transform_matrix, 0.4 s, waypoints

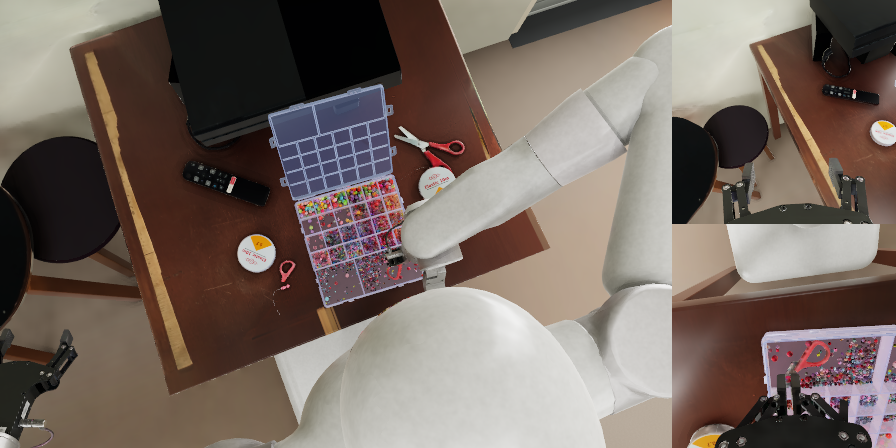R 198 -101 34, -1 0 -100, 9 100 0, 4. L 256 433 284, 75 -30 -59, -37 -93 -1, 71. Camera 132 61 1108, 15 -6 -99, -36 -93 0
right matrix: -0.996 0.086 -0.006 0.198 0.086 0.996 0.001 -0.101 0.006 0.001 -1.000 0.034; gripper: 0.004
left matrix: 0.540 -0.373 0.754 0.256 -0.227 -0.928 -0.297 0.433 0.810 -0.011 -0.586 0.284; gripper: 0.071

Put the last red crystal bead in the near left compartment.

right matrix: -0.997 0.083 0.001 0.205 0.083 0.997 -0.004 -0.099 -0.002 -0.004 -1.000 0.036; gripper: 0.000
